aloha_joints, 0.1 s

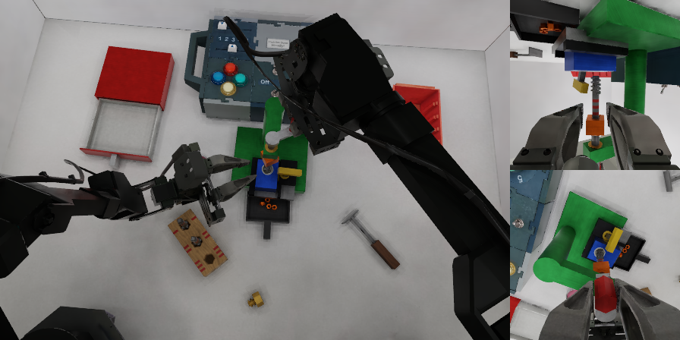R joints 33 23 -17 -1 84 99, 396 -38 249, 0 -1 -100, -91 -42 1, 18. L joints -16 32 46 51 -67 -10, 354 38 107, 43 -86 -26, 89 45 -1, 26. Camera 154 16 774, 29 1 -96, 9 -100 1
[-0.276, 0.552, 0.805, 0.889, -1.167, -0.173, 0.38, 0.573, 0.406, -0.302, -0.025, 1.472, 1.726, 0.25]

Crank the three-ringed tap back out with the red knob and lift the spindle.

[-0.216, 0.538, 0.862, 0.930, -1.193, -0.139, 0.39, 0.573, 0.406, -0.302, -0.025, 1.472, 1.726, 0.00]
